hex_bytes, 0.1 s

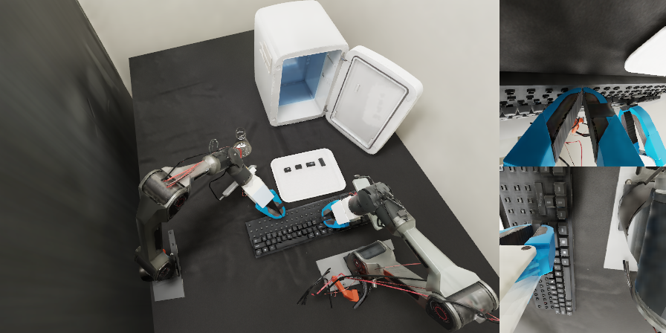R 257 907 290, -6 99 10, 28 11 -95, 14. L 95 924 310, 56 73 -38, 72 -22 65, 0. Camera 955, -1 88 48, 100 2 0

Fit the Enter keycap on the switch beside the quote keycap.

7F080381A800800800EF37FD8017FD800800800FFF
